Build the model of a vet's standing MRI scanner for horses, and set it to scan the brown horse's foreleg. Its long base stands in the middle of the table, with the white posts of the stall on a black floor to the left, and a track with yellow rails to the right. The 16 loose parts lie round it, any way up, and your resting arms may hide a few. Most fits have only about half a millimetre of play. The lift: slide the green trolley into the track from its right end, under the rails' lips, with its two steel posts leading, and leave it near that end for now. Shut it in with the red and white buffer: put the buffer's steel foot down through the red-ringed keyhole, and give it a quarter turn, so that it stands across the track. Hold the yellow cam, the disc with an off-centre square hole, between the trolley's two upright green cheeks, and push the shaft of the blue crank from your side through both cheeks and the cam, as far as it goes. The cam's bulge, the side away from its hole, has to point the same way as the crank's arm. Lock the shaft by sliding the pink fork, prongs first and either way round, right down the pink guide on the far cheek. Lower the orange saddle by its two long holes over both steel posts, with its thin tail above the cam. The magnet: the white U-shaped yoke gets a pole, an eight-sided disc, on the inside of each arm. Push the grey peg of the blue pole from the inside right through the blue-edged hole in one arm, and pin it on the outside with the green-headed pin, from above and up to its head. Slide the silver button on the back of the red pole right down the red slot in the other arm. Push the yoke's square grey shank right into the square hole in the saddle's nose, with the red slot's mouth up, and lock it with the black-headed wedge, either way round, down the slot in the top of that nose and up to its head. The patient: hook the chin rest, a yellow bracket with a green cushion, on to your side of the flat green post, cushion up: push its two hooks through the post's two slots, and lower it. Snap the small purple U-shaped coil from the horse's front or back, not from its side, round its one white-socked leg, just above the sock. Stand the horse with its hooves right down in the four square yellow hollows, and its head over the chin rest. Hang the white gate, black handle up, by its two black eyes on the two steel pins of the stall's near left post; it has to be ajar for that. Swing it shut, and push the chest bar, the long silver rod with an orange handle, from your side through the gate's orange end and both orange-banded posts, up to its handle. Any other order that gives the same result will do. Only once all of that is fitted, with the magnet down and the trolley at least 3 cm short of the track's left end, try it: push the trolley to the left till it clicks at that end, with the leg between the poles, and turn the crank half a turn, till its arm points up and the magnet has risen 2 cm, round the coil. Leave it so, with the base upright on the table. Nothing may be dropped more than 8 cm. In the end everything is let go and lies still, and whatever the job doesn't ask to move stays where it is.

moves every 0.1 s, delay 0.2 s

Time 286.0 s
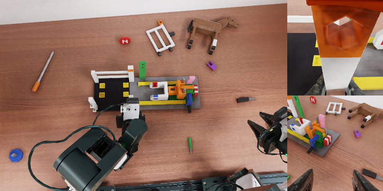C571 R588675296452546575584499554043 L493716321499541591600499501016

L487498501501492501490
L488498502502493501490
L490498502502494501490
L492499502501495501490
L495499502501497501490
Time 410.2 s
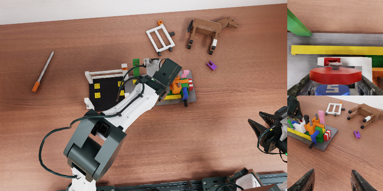C571 R588674297452546575584500554039 L511711338494587550599500512045

L496497494503498500490
L496499494502498500490
L496498494502498500490
L496497494502498500490
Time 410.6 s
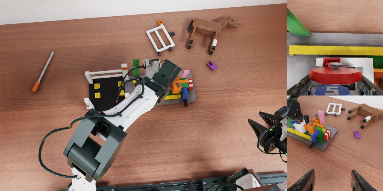C571 R588674297452546575584500554039 L512712338495586551599498512045

L495496493
L495496493
L496495494
L496494494
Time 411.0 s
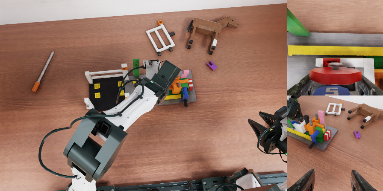C571 R588674297452546575584500554039 L511713338495586551599498512045

L497492496
L499491498
L500493500
L500497499
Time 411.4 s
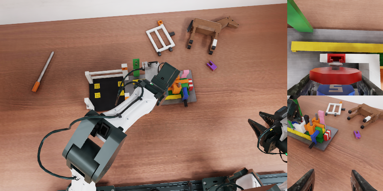C571 R588674297452546575584500554039 L510713337494586551599499513045

hold
hold
hold
hold
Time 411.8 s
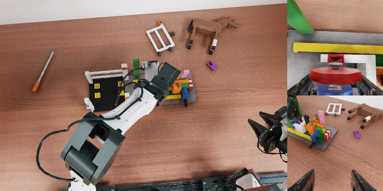C571 R588674297452546575584500554039 L511711337494585552599498514045

L499501502
L498503504
L498503505
L498504506499500500490
L499504506
L500503505
L500504505
L501504505
L501504505
L500503505
L501503504
L500503503
L501504501
L500503501
hold
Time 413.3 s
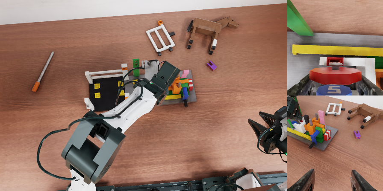C571 R588674297452546575584500554039 L511712338495585552599498514045

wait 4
L499499501500499500490
L499500501
L499502501
L499505499
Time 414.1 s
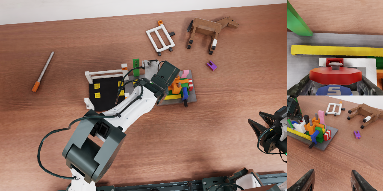C571 R588674297452546575584500554039 L511712339495585552599498514045

L499506499
L499508499
L498510498499499501490
L497509496
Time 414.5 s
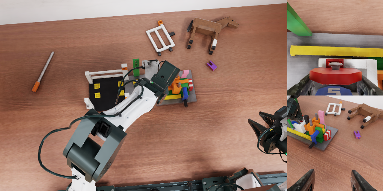C571 R588674297452546575584500554039 L511713339495585552599498514045

L497510496
L498510497
L498512497
L497514496
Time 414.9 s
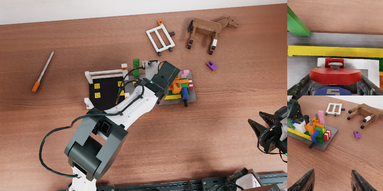C571 R588674297452546575584500554039 L511714339495586552599498514045

L497513495
L496513495
L497513495
L497513495
L496513495
L496513495
L497512495
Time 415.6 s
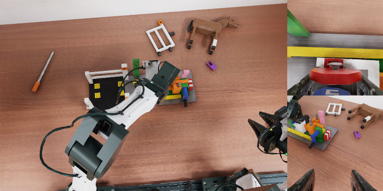C571 R588674297452546575584500554039 L511715339495585552599498513045

L497512494
L497512494
L497512495
L497512495
L497512494
L497512495
L495508498498501501490
L494504501498504501490
L495504502498503500490
L496504503497502499490
L498504502
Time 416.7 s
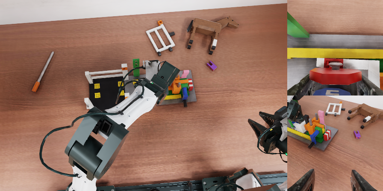C571 R588674297452546575584500554039 L511715340495585552599499511045

L499503502499500498490
L501502502501500499490
L501499501
L501499499502500500490
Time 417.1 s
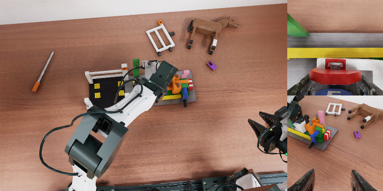C571 R588674297452546575584500554039 L511716340497586550599498510045

L500499497
L499499497501500501490
L497498497
L497497497
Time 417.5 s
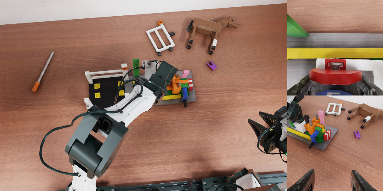C571 R588674297452546575584500554039 L511717340497586551599498510045

L496498498500500502490
L496497499
L496497500
L497497500500500501490
L499497500
L499497500
L498497500
L498497500
L498497500
L499497500
L499496501
L499496501
L500497501
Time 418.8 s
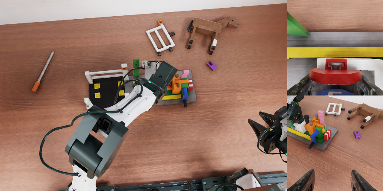C571 R588674297452546575584500554039 L511717339496587550599498510045

L500497501
L500497501
L500497501
L500497501
L500498501
L500498501502500500514
L500498501502500500508
L500498501
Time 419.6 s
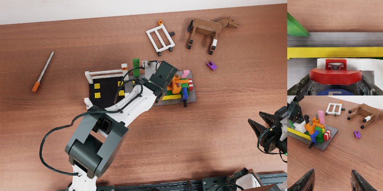C571 R588674297452546575584500554039 L510717339496587550600499510046

hold
L502499499
L501500498
L501500498
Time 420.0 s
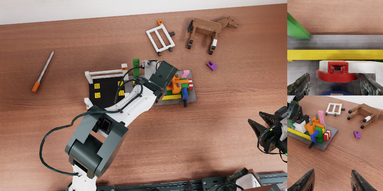C571 R588674297452546575584500554039 L510716340495586551599500510052

L501500498
L501500497
L501500498
L500500498
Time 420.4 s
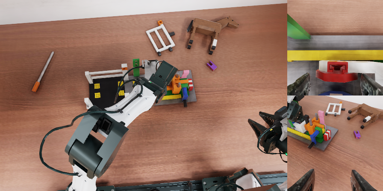C571 R588674297452546575584500554039 L510716340495586551599499510052

hold
L500500498
L500501498
L500502498
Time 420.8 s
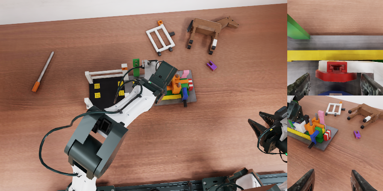C571 R588674297452546575584500554039 L510716340496585552599499510052

L500502499
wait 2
R504504500493501503520 L502491492
R508507501487502507520 L503480485
R514510502481505509509 L500469484500500499500
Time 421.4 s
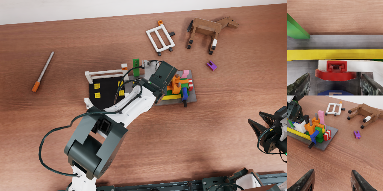C571 R588674297452546575584500554045 L510716340496586551600499510052

R517509503479505508500 L501464485502500498500
R515508502480505507500 L491465493503500497500
R515508501481505505500 L482468499503501497500
R514508501483505504500 L475470503503501498500
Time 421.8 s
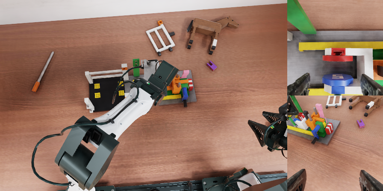C571 R591678297450553568585518549059 L510706335497585552600498509052

R511505501487504502500 L478481503
R512505501487504502500 L473488501499504502500
R513505502487504502500 L467493498497506503500
R515506503485505503500 L460491498496507503500
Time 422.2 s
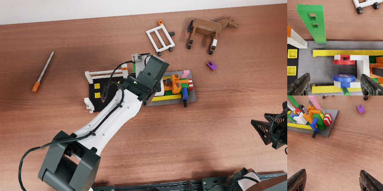C571 R594680297450560562586530541059 L504695336501583556599493509052

R515507503485505502500 L459491496496509503500
R516507502484506502500 L461495493495511503500
R516508502484506502500 L461500491494512503500
R517508502484506501500 L462503488493512502500
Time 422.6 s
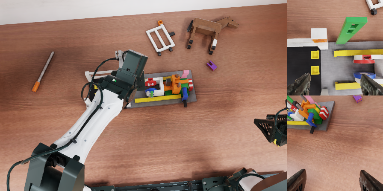C571 R598683297449566555586539532059 L490691335501584554600495506052

R517509502484506501500 L463503485493513501500
R517509502484507501500 L464502484493514501500
R518509502484507500500 L466502482494514499500
R518509503484507500500 L468503480495515498500
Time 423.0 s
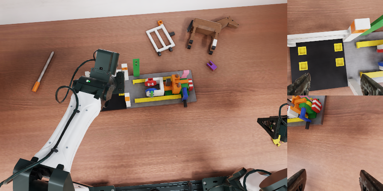C571 R601686298450572547586547520059 L475691331503588548600497500052

R519509503484507499500 L469503478495515497500
R514506502488505499500 L483502485497513498500
R514506502489505498500 L485502483499513497500
R516507503488506498500 L482503478498514495500
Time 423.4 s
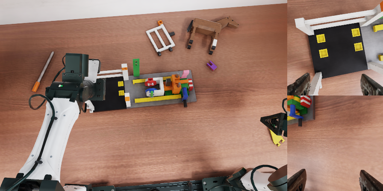C571 R605689298451578539586551507059 L462691324508590542599495491052

R518509504486507498500 L473502472498513494500
R515507503489505498500 L485500483500512495500
R515507503489505498500 L490499480502513494500
R517507503488506497500 L488498474503514493500
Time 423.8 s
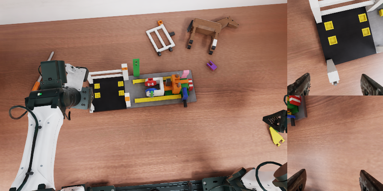C571 R609692298453582532585552494059 L452690316516590540598490483052

R518509503486507497500 L481497468504514491500
R515507503489505497500 L490496481505512493500
R516508503488506497500 L495495480509513493500
R519509504487507496500 L495493473511513491500
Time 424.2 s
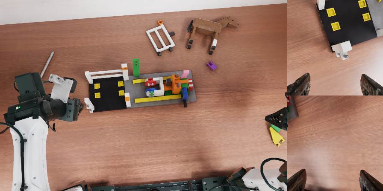C571 R612694298454585526585551484059 L446690308523589539596485477052

R519509504486508496500 L492491470513512491500
R522512503484509495500 L495486473519512491500
R525514504482511494500 L497484473523512492500
R527516504480513493500 L499481475527509494500
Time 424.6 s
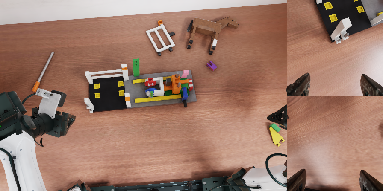C571 R615697298456588518584547472059 L442688298532583545594480471052

R528517503479514492500 L501479480530508496500
R529517503478514491500 L502477486531506499500
R530518503478515490500 L501477490532503502500
R528517503480514489500 L499477494530501504500
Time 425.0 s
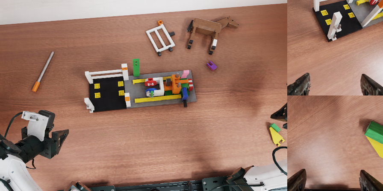C571 R622702299461592506581537454059 L440684287537570561592482466052

R525515502483512489500 L498478497526500505500
R523512503485510490500 L497481500522499505500
R518507503490507492500 L499486501516500503500
R516506503491506492500 L500490503511501501500
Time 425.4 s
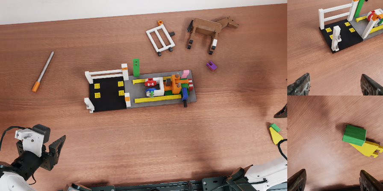C571 R628707300467594494576522438059 L439678283532555578594495465052

R515506503492505492500 L500493504508501500500
R514507504492504492500 L500495503505501498500
R514508504492504493500 L499496502504500498500
R515507504493504493500 L499496502504500497500
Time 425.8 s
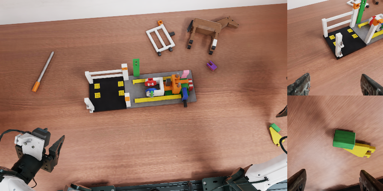C571 R631709300471595488572514432059 L439676283530549582593502464052

R515507504493504493500 L499497502503500497500
R513505504495502494500 L499498502
R510503504496501494500
R509501504497500495500
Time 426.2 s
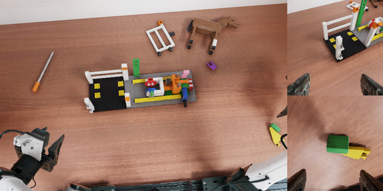C571 R633711300473595484569507428059 L439675283531546583593502464052

R508501504498499496500
R508501504498499496500
R507502504498499496500
R506501503498499497500
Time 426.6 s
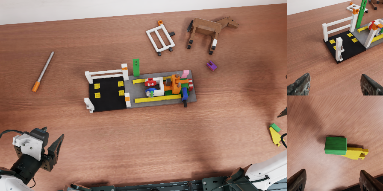C571 R634711300475595483568505427059 L439675284531545584593501464052

R504501502
R502500501
R500500500
hold
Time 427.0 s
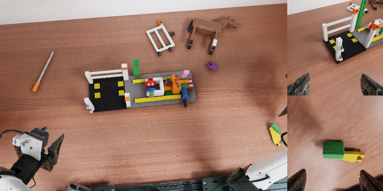C571 R635711301477596481569502427059 L439675284531545584593501464052

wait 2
R497511499
R495522497
R492521494
R486522489496501503500
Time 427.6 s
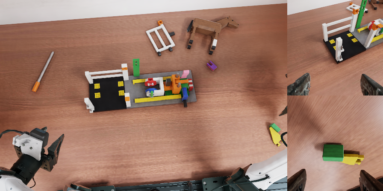C571 R636712303480596483569502428059 L439675284531545584593501464052

R488522490497501502500
R488518490497501502500
R488517489497501503500
R490516490498500502500
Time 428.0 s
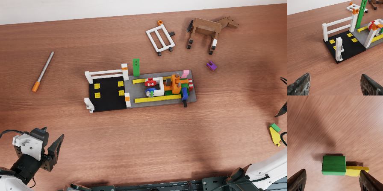C571 R635718302481597483569501427059 L439675284531545584593501464052

R490515491498500503500
R489514490497500503500
R490513491497500503500
R489513491497500503500
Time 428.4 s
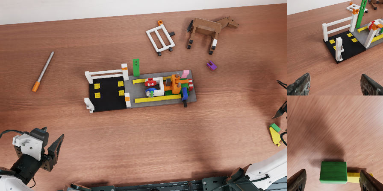C571 R634722301481597483568501427059 L439675284531545584593501464052

R490514491498500503500
R490514490498500503500
R490511490498500503500
R490508491497500503500
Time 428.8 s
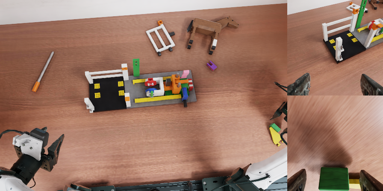C571 R634724301481597483569501427059 L439675284531545584593501464052

R491506492498500503500
R492505492498500503488
R492505492498500503488
R492505492498500503494
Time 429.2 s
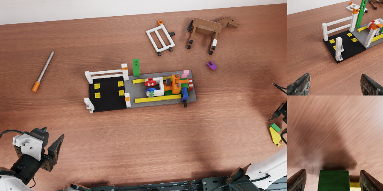C571 R633725301481597483569501427056 L439675284531545583593501464052

R494504494
R496502496
R498501498
R499501499500500500492
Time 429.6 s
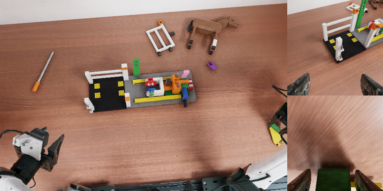C571 R632727299479596481569501427048 L439675284531545583593501464052

R500500500500500500492
hold
hold
hold
